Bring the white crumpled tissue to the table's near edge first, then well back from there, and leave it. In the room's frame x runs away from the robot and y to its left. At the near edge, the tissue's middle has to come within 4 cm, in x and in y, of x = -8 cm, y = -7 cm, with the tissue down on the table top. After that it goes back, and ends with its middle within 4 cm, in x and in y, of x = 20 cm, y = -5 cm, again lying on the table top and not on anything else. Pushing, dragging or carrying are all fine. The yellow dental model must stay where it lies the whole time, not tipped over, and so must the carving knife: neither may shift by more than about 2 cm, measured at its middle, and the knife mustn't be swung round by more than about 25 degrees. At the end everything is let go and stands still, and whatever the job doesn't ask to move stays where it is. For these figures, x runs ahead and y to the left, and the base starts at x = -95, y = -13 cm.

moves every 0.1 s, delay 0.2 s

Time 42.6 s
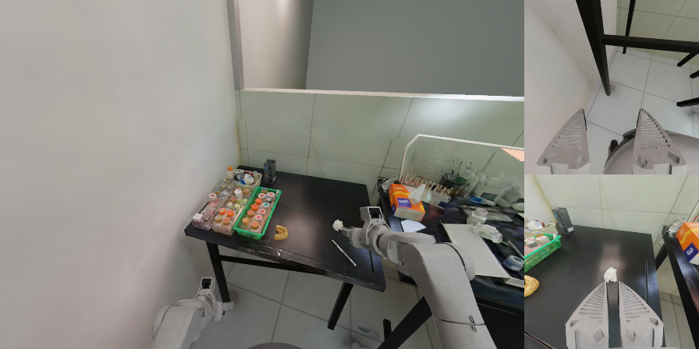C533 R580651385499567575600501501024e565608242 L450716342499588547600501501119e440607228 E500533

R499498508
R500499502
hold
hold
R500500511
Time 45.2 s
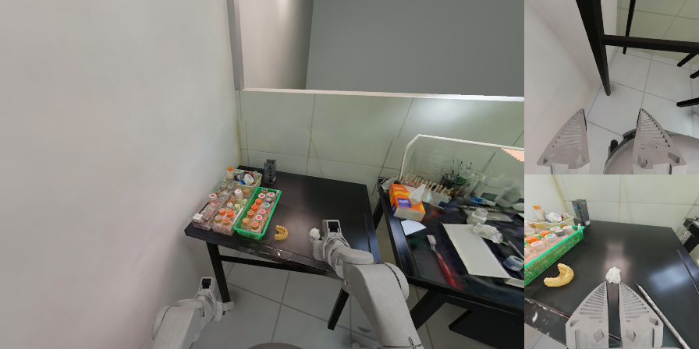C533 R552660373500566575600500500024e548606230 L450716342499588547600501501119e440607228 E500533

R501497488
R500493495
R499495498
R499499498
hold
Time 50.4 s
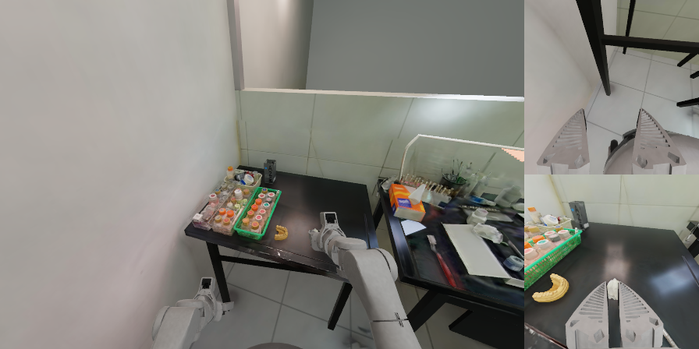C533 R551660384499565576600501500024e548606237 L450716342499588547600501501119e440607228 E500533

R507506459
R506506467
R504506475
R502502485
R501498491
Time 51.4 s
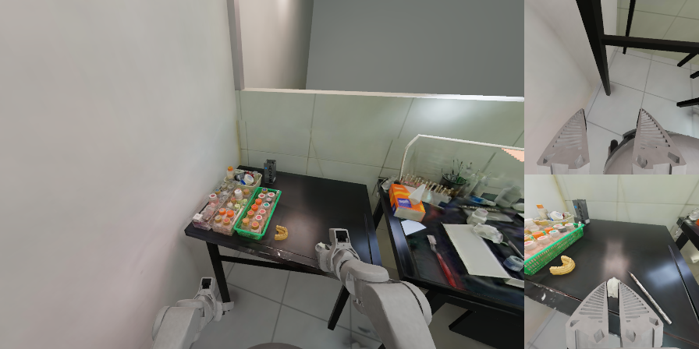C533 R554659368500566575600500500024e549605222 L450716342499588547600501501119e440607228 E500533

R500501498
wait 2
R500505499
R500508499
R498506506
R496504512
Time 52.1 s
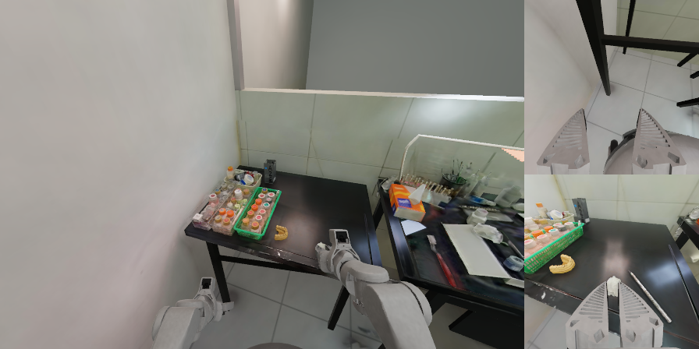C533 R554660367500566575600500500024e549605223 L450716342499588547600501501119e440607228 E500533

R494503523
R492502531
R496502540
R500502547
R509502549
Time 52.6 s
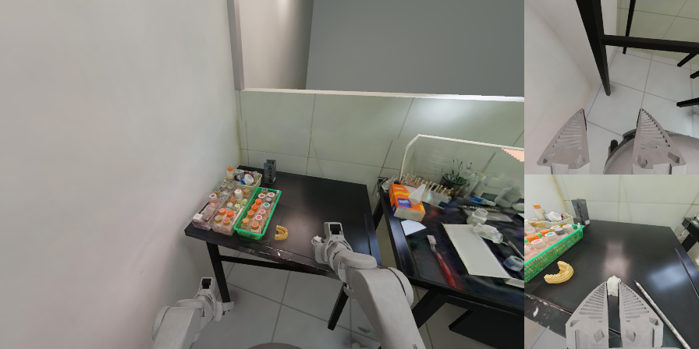C533 R551660379499566575600500501024e549606234 L450716342499588547600501501119e440607228 E500533

R515501548
R521501547
R525501546
R528501544
R530500543
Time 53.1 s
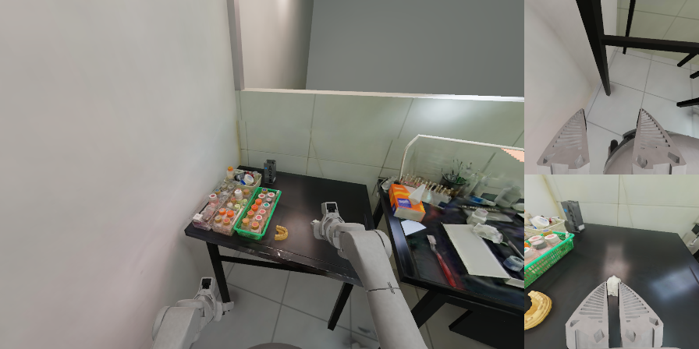C533 R558661403499566575600500501024e551605257 L450716343499588547600501501119e440607229 E500533

R530500543
R530501543
R525501539
R521501534
R514502525
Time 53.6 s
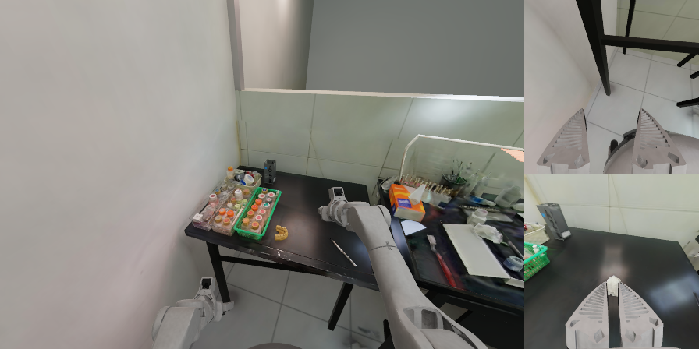C533 R571661423499566575600500501024e558599276 L450716343499588547600501501119e440607229 E500533

R510503517
R506499508
R503495502
R502496500
R501497501
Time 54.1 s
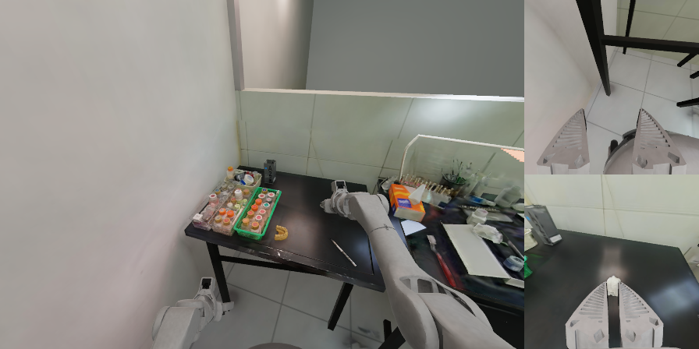C533 R575660430500566575600499501024e560594285 L450716343499588547600501501119e440607229 E500533

R501498502
R501498502
R500498501
R500499501
hold
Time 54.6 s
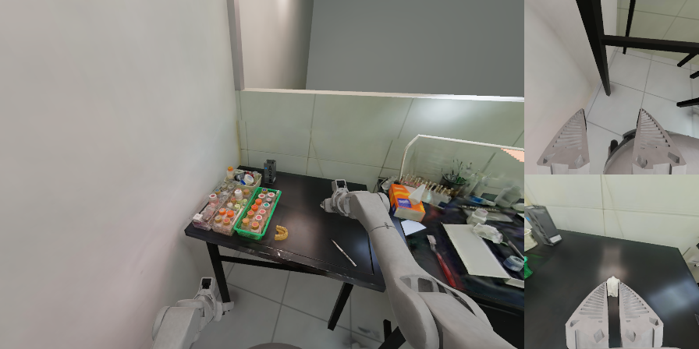C533 R575660431500566575600499501024e560594285 L450716343499588547600501501119e440607229 E500533

hold
R500492500
R500483500
R500469492500500500540
R500461482500500500540
R501475462500500500540
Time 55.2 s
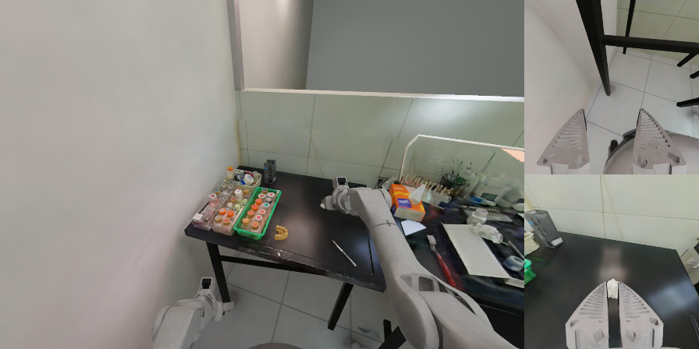C533 R575652430500566575600500501040e560595283 L450716343499588547600501501119e440607229 E500533

R501491447499500500524
R500502449499500500514
R500503460
R500504478
R499505491
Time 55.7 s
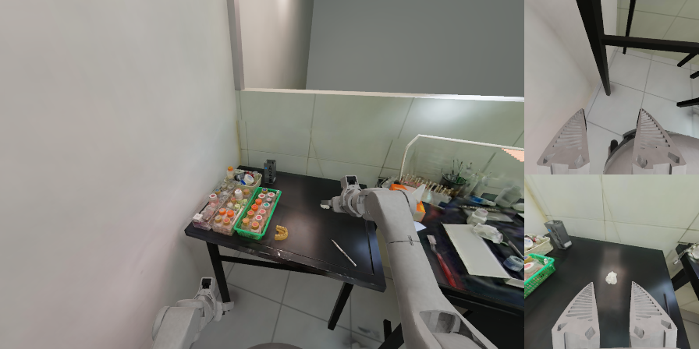C533 R575644411500566575600500500082e561601272 L450716343499588547600501501119e440607229 E500533

R499503497
R499502498
hold
hold
hold
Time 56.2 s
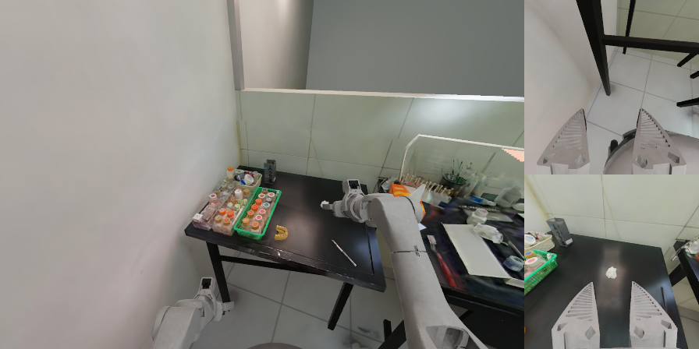C533 R575645409500566575600500500082e561603268 L450716343499588547600501501119e440607229 E500533

hold
hold
hold
hold
hold
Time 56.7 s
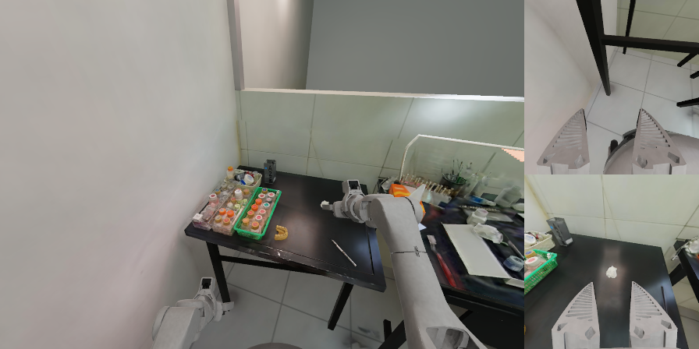C533 R575645409500566575600500500082e561603268 L450716342499588547600501501119e440607229 E500533

hold
hold
hold
hold
hold
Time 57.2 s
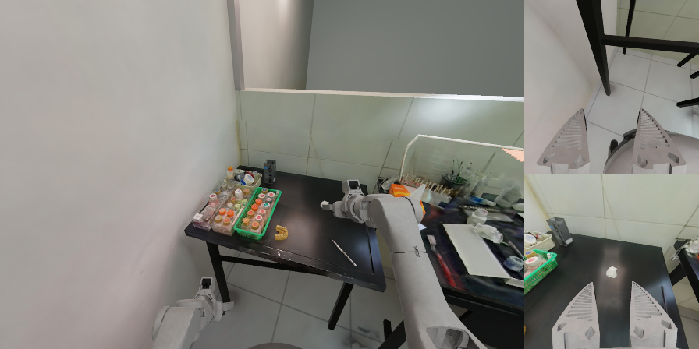C533 R575645409500566575600500500082e561603268 L450716342499588547600501501119e440607229 E500533

done
